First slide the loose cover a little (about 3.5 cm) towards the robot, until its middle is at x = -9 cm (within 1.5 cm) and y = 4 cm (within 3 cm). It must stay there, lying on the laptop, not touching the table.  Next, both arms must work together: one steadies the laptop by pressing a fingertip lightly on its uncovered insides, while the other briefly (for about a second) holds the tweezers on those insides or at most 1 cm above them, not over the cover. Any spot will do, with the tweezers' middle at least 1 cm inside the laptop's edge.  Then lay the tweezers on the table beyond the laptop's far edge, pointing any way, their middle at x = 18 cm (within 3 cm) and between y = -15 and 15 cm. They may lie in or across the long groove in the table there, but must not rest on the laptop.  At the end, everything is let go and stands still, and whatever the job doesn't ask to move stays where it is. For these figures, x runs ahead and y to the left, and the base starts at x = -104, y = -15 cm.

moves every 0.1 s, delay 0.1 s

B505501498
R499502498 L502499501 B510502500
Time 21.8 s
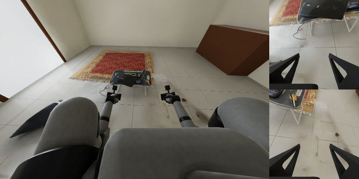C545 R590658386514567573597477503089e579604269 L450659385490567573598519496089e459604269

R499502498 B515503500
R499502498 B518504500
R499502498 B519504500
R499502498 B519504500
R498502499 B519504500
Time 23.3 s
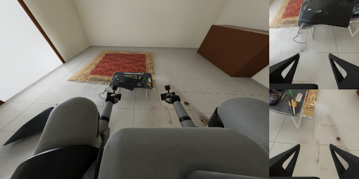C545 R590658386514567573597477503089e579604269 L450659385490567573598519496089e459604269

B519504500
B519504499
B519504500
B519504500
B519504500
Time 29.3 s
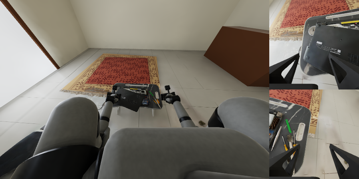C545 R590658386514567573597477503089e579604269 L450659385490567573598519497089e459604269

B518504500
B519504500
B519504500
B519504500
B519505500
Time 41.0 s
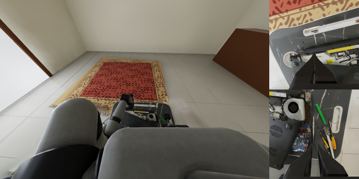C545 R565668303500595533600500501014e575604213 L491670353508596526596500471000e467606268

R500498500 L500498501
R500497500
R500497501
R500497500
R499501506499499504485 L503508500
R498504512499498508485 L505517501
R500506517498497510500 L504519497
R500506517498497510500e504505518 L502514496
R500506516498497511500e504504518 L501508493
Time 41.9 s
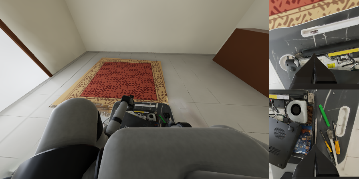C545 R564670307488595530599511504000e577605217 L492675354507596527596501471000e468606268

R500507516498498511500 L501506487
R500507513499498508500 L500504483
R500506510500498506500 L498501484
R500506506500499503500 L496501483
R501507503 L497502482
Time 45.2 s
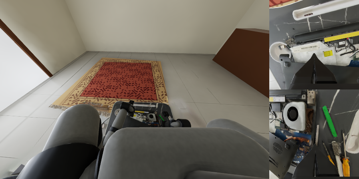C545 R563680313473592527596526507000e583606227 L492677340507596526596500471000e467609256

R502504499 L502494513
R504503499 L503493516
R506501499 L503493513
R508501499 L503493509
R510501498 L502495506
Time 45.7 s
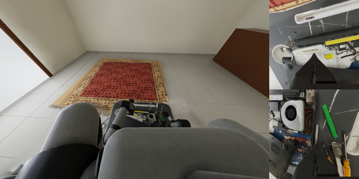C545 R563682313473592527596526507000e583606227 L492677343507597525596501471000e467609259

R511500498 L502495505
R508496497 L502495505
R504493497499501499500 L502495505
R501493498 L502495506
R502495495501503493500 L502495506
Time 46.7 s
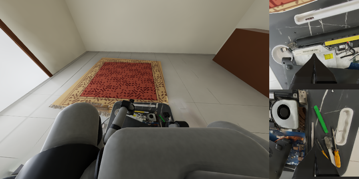C545 R567679311494595531600506502000e578606223 L493677343507596525596501471000e467609259

R499499495500503495500e477502492 L501496505
R497499496 L501496505
R499499497 L501496504
R500499498 L502496504
L501496504
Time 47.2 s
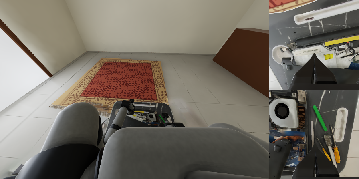C545 R567678311501594533600499499000e571607220 L493676343507596525596501471000e467609259

R500499498 L501495505
R500499498 L501496504
R500499498 L501496504
R500499498 L501496504
R500499498 L501496504
L501496504
L501496504
L501497503
L501497502
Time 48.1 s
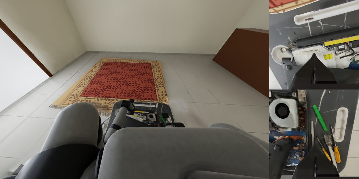C545 R567678310501594533600499499000e571607220 L493676343508596525596500470000e468609259

L501498502
L500498502
L500498502
L500497502
L500497502
L500498502
L500498501
L500498501
L500498501
L500498501
R497501500500498505515 L500498502
R495503500501496510515 L500498501
R497505500501496508513 L500498501
R499507500500498503500 L500498501
R498506499e495500501 L500498501
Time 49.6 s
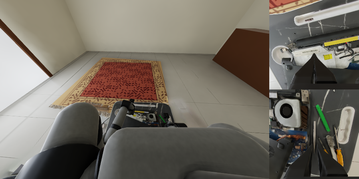C545 R566680310491594533600508502013e574607220 L493676343508596526596500471000e468609259

R498502501e495500500 L500498501
R498500502 L500498501
R498499501
R498499501
R498499501
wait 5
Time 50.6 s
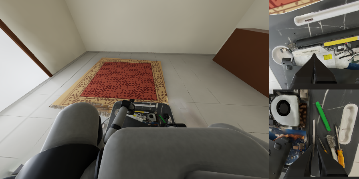C545 R566681310491594532600509503013e574607220 L493676343508596526596500471000e468609259

hold
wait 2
R500502500
R499505499
R499506500
R500502501
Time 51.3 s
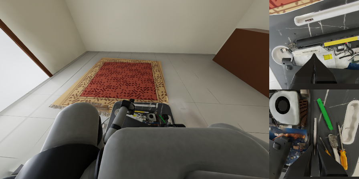C545 R565683309490594532600509503013e573607220 L493676343508596526596500471000e468609259

R501500502
R501500502
R501500502
hold
R502500502
R501500501
R502500501
R501500501
R502500501
R502500502
R501500502
R501500501
R502500501501500500495 L500501500500500500504
R502501502501500500495 L500502500
R501501501500500500493 L499504500
R501499501500500500494 L499505499
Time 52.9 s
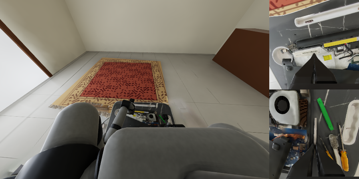C545 R565683309490594532600509503007e573607220 L493676344508596527596500471000e468609260

R501500500500500500495 L500506498
R501500499500500500495 L500506498
R501499500500500500495 L500504498
R501499500500500500495 L500502498
R501499500500500500504 L500501498
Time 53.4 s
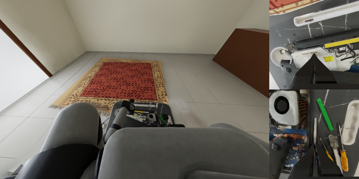C545 R565683309490594532600509503005e573607220 L493678344508596527596501471000e468609260

L500501498
L500501498
L500501498
L500501498
L500501498
L500501498
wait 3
R501487501
R502474501 L500500500
R499464509501498499500
R495465513501497497500
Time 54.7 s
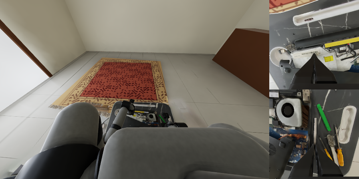C545 R565677310489594532599510504005e574607221 L493678344508596526596500471000e468609260

R488480521501494496500
R482490532502491496500
R483498534501489494500
R493498522501494495500
R493497521502494496500e499502520
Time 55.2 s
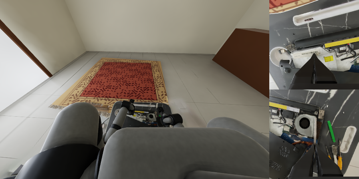C545 R556671321488594531598507516005e576609231 L493678344508596526596500471000e468609260

R492499520501494495500
R484500520500493497500
R490496521502495497500
R497497513501497497500
R497501508
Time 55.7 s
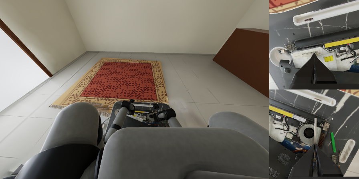C545 R552672329490595531597501526005e576609240 L493678344508596526596500471000e468609260

R497504508501498498500
R496504507
R498501506
R500502504
R500504503
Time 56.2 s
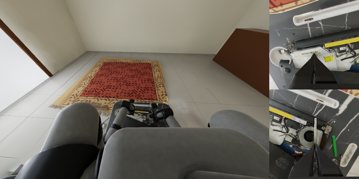C545 R551675331491595530596500528005e576609243 L493678344508596526596500471000e468609260

R500505502
R500504502e494501499
R499501503e494501498
R498499502
hold
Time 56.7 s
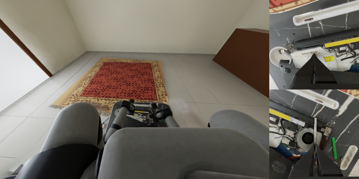C545 R551676332492595531596499528005e575610244 L493678344508596526596500471000e468609260

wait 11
L499500500
L499501500
hold
hold
hold
hold
hold
hold
hold
hold
hold
hold
R498487504500496500500 L500491500
R497475508500492500500 L500482500
R494477522501486501500 L497473501
R494486536501483500500 L495472500
R493496538500482500500 L488474498503497500500
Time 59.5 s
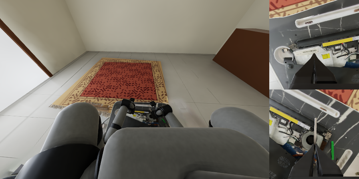C545 R548671335488595530593500538005e579608248 L494673344509596526595499470000e468609260

R493496540501483500500 L481475498506494499500
R497496531501488500500 L485484494504495499500
R496496531501488499500 L486487491502496500500
R494498534501485499500 L485483493503495500500
R496498527500488500500 L485484496503495500500
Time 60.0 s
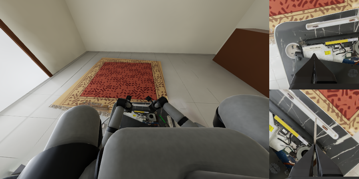C545 R543672351480595525577500563005e586599270 L487662344508593535597500478000e467610254

R498495533501489500500 L493493496
R492500530501487501500 L498498496
R493502523500490500500 L499498497
R497504515500496500500 L498497498
R497509508 L498497498
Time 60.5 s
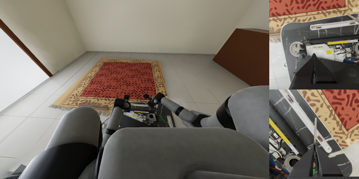C545 R542675363477595521565499576005e585591284 L485660344507593537598500481000e467610251

R497511504 L499497498
R499509503 L499497498
R500505504 L498497498
R500502503 L498497498
R500502502 L498497498
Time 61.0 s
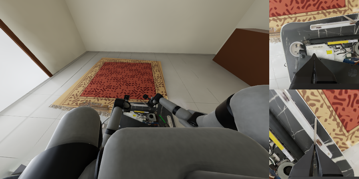C545 R541680365477595521564499577005e581591286 L485660344507593537598500481000e467610251

R500504502 L499497498
R500505501 L499497498
R501505501 L498498499
R500502501 L498498498
L498498498
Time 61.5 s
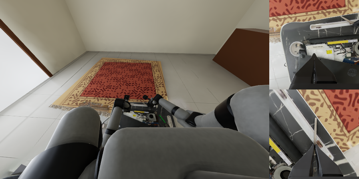C545 R541682365477595521563498577005e579591287 L485660344508593537598500481000e467610251

R500498501 L499497499
R501498501 L499498499
R501498501 L499498499
R501498502 L499498499
R501498501 L499498499
R501498501 L499498499
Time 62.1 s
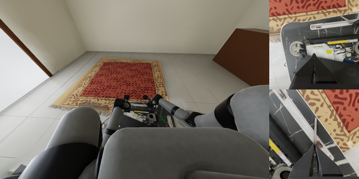C545 R541683366476595521564499577005e579591287 L485660344507593537598500481000e467610251

R501498501 L499498499
L499498499
R501498501
R501498501
hold
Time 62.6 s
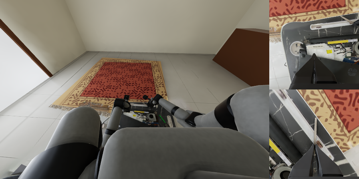C545 R541682366476595521564499577005e579591287 L485659343507593537598500481000e467610251

hold
hold
R500499500500500500520 L500499500500500500530
R500499500500500500520 L500499500500500500530
R500499500500500500514 L500499500501500500521
hold
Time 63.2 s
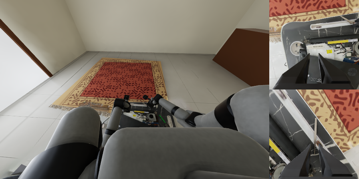C545 R541682366476595521564499577023e579591287 L485659343507593537598500481027e467610251

hold
L500499502
L500498502
R499488500 L500498502
R499476499 L500498502
R501469496500502501500 L500499502
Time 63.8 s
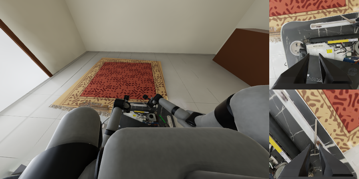C545 R540681366476595521564499577023e579592287 L485660343507593537598500481028e467610250

R507471494500503500500 L500499502
R509477493501504499500
R509483494501504499500
R505492494
R506493496499502499500
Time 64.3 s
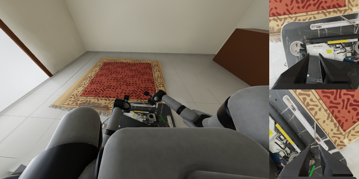C545 R541667365475594524567499574023e587590283 L485660343507593537598500481028e467610250

R506491496500503500500
R505490497
R505493496500502499500
R505495495499503499500
R504493497
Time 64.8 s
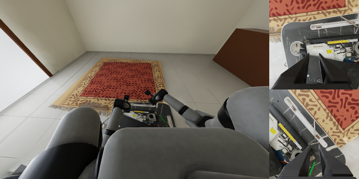C545 R543663363475594524569499572023e589590281 L485660343507593537598500481028e467610250

R504493498
R504495497500502500500
R504497498
R503500498
R502501498
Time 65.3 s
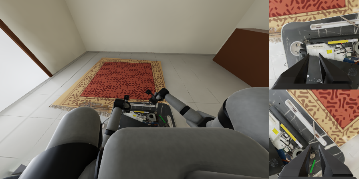C545 R544660363475594525571500571023e590591280 L485660343507593537598500481028e467610250

R501500498
hold
R501500499
hold
hold
hold
R502500499
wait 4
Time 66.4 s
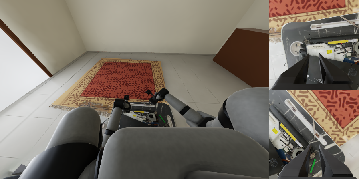C545 R544661363476594525571500570023e590591280 L485660343507593537598500481028e467610250

hold
hold
hold
hold
hold
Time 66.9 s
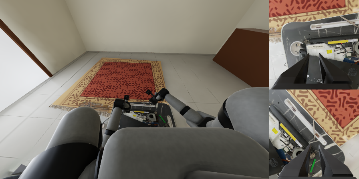C545 R544661363476594525571500570023e590591280 L485660343507593537598500481028e467610250

hold
hold
hold
hold
hold
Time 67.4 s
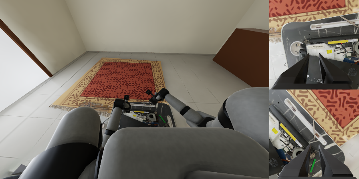C545 R544661362476594525571500570023e590591280 L485660343507593537598500481028e467610250

done
